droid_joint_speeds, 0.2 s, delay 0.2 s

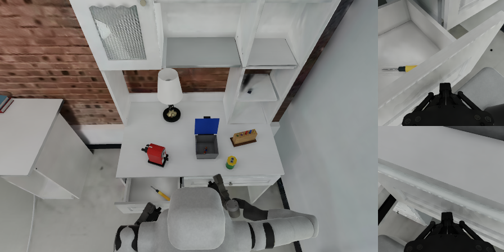R joints 22 63 -82 -120 55 0 -39, 342 -123 -56, 75 35 -57, 42 -91 0, 0. L joints 60 8 -14 -121 5 -2 -41, 201 178 -77, 65 -52 -56, -62 -79 1, 0. Camera -96 25 1195, 57 -2 -82, -2 -100 1

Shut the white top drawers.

[0.00, 0.00, 0.00, 0.00, 0.00, 0.00, 0.00, 1.00, -0.39, -0.03, 0.13, 0.01, 0.04, 0.44, 0.15, 1.00]
